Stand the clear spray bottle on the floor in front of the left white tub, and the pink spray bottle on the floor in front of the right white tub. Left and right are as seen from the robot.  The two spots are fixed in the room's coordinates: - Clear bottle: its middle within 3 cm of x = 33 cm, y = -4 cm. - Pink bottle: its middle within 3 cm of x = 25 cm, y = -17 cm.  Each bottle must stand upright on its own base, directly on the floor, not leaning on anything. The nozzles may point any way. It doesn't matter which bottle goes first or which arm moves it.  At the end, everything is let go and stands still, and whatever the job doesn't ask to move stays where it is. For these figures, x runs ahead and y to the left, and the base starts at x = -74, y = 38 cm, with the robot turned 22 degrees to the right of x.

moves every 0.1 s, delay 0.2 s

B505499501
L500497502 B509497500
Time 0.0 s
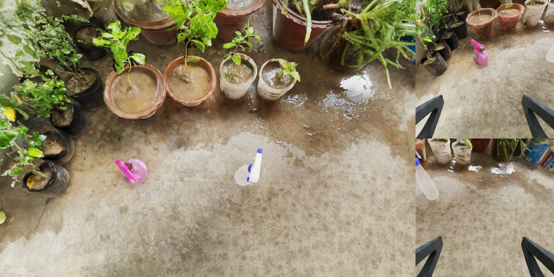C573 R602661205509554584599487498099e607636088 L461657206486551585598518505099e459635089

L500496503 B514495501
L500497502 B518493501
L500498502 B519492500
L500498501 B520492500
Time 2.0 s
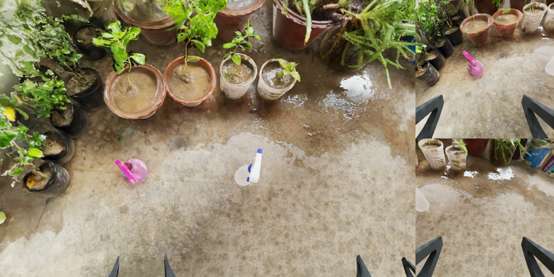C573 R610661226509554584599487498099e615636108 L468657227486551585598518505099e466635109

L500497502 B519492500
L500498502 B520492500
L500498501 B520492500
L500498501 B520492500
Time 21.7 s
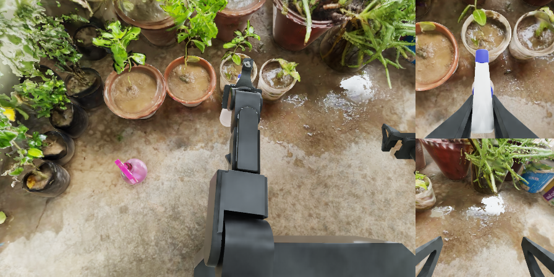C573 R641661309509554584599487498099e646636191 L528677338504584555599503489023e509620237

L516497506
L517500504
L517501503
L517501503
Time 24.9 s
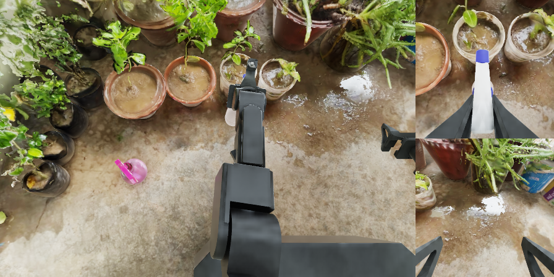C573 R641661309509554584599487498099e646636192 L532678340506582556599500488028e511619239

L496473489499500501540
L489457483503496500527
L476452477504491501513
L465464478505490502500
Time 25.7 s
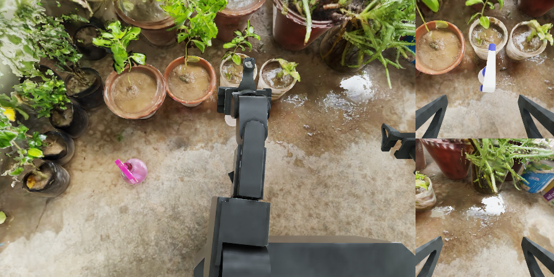C573 R641661309509554584599487498099e646636192 L524660327500582558600498502089e508628224

L464502484501492503500
L455505479501490503500
L464505484500493503500
L466504486500493502500
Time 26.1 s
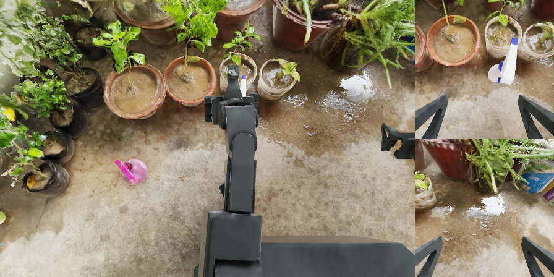C573 R641661309509554584599487498099e646636192 L515661321495581558599499510089e505631217

L464505484501492502500
L456508480501491502500
L465509482499493503500
L468507484500493502500
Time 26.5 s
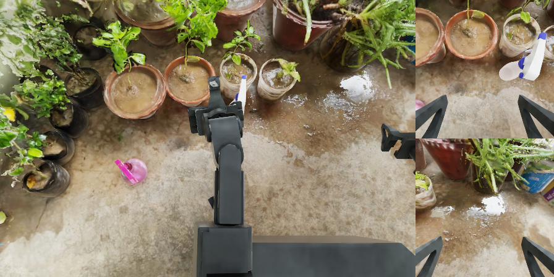C573 R641661309509554584599487498099e646636192 L504664315489580558598500519089e502632211

L467507485502492502500
L459510480501490502500
L468511482498493502500
L468508484499494501500
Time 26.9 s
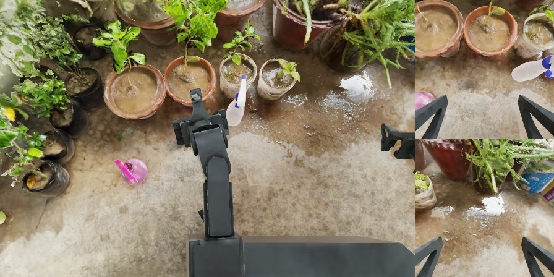C573 R640661309509554584599487498099e646636192 L494667310482579558596500529089e500633205

L465508484501493501500
L457512478500490502500
L468512480499493502500
L471510483499494502500
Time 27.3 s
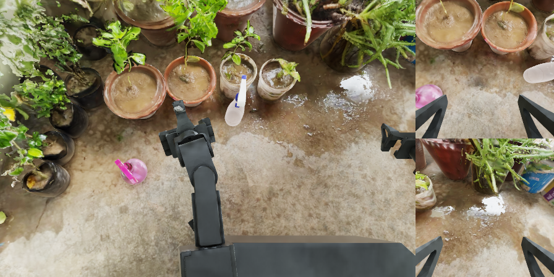C573 R640661309509554584599487498099e646636192 L484671304477579557593500537089e498634200

L466511483500492501500
L458515477499490501500
L466514479497493502500
L469513481498493502500
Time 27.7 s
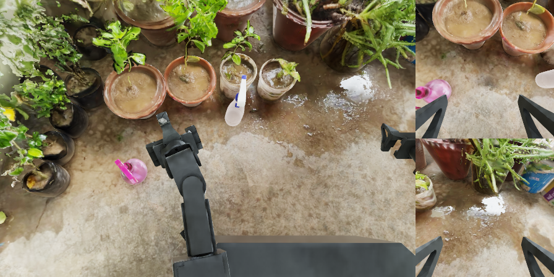C573 R640661309508554584599487498099e646636192 L475674299472578557589499545089e497634195

L466513481500492501500
L459516476499491501500
L467514478497493502500
L468512480498493501500
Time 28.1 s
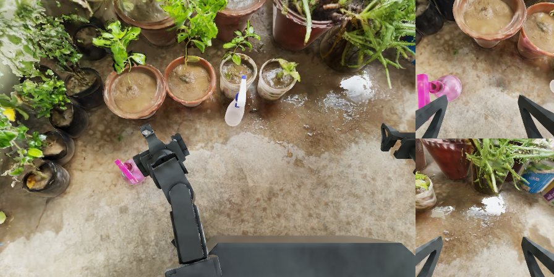C573 R640661309508554584599487498099e646636192 L465678293467577555585499553089e495634192

L467512482499492501500
L463514477498491502500
L468512479498493501500
L474511482498495501500
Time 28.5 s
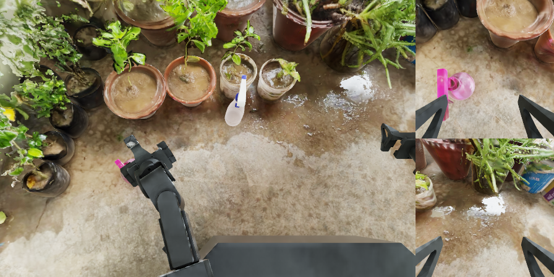C573 R640661309508554584599487498099e646636192 L456682288461576552580499561089e494634190

L476508485498495502500
L478507486498496501500
L480506488499496501500
L480505487498496501500
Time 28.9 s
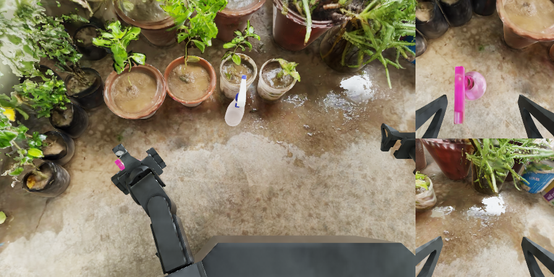C573 R640661309508554584599487498099e646636192 L450685284459577549576499565089e493634188

L485504489498497501500
L485503491
L484504490
L483504489499497501500
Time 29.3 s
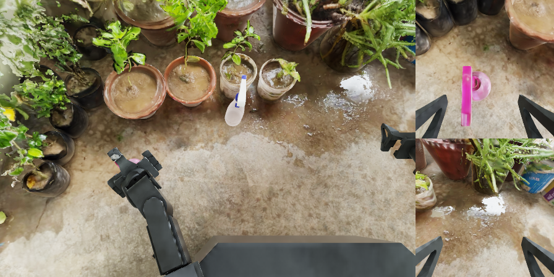C573 R640661309508554584599487498099e646636192 L448686283458576549575499566089e492634188

L483503489499497501500
L487503491
L488501492
L489501493
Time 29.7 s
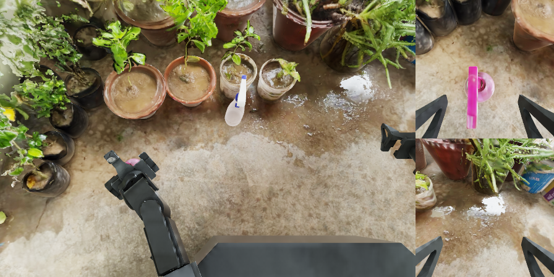C573 R640661309508554584599487498099e646636192 L445688281457576548573499568089e492633188

L490500493
L490500493
L490500493
L490500494
L490500494
L492500495
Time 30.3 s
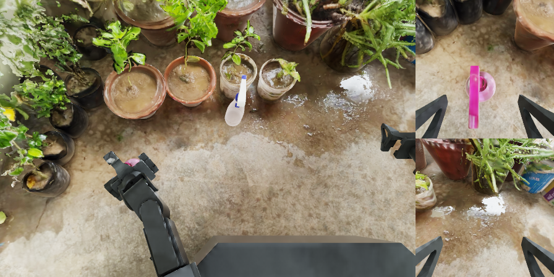C573 R640661309508554584599487498099e646636192 L445688281456576548573499568089e491633188

L494501496
L494501496
L494501496
L494501496
L494501496
L496500497
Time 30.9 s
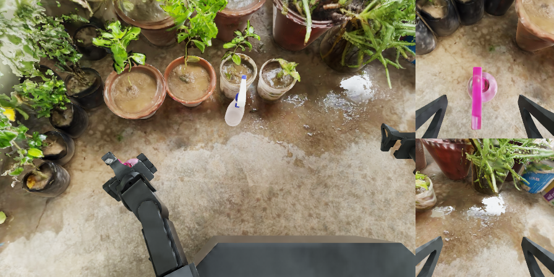C573 R640661309508554584599487498099e646636192 L444688280456576547573500568089e491633187

L498501498
hold
hold
hold
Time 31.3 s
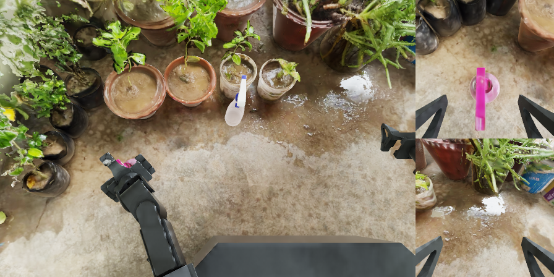C573 R640661309508554584599487498099e646636192 L443688280456576547573500569089e490633187

hold
L497508502500501500471
L496515503500501500471
L496515502498501500484
L498511506
L497506510
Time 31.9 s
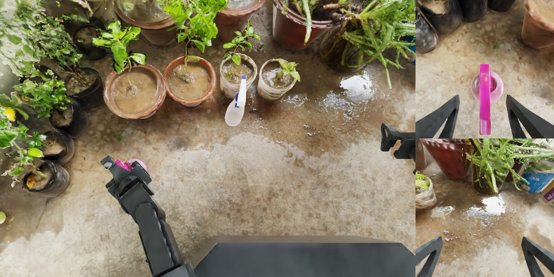C573 R640661309508554584599487498099e646636192 L442694278456578545574502568058e490633188

L498506509
L499506506501501499500
L500504506
L499503506
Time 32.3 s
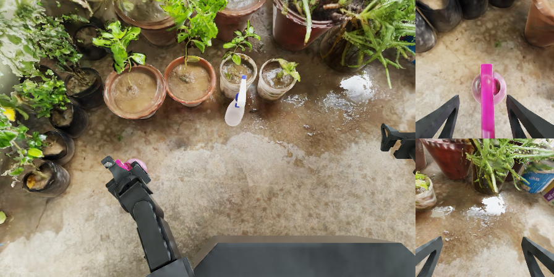C573 R640661309508554584599487498099e646636192 L441697279457577547574501567059e489632190

L499503508
L499503509
L500501507
L501498505
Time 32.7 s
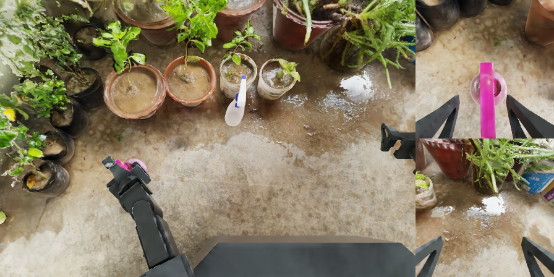C573 R640661309508554584599487498099e646636192 L440699280457577547574501567059e488632192

L501496506
L501496506
L501496506
L501496506
L501496506
L501496506
L500497505
L500498503
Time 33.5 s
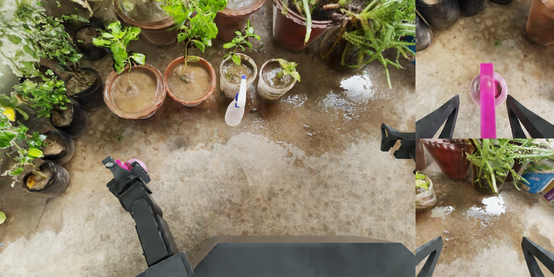C573 R640661309508554584599487498099e646636192 L440699280457577547574501567059e488632192

hold
hold
hold
L501499501500501500460
L501499501500501500460
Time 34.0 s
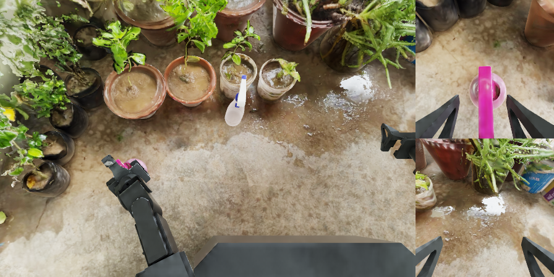C573 R640661309508554584599487498099e646636192 L440699281457577547574501567059e488632193

L500499501500500501460
L501500500500500501476
L502500501500501500489
L502500501500501500489
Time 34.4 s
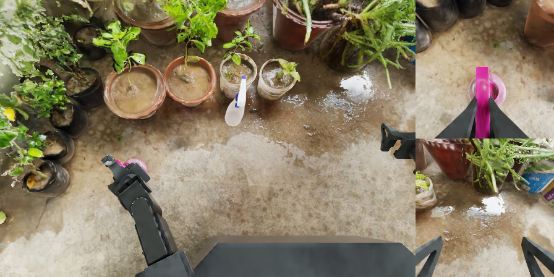C573 R640661309508554584599487498099e646636192 L440699281457577547574501567012e488631193

L501500500500500500489
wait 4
L503486501500502500490
L504472501500503500490
L515466507502507502490
L524472509502509503490
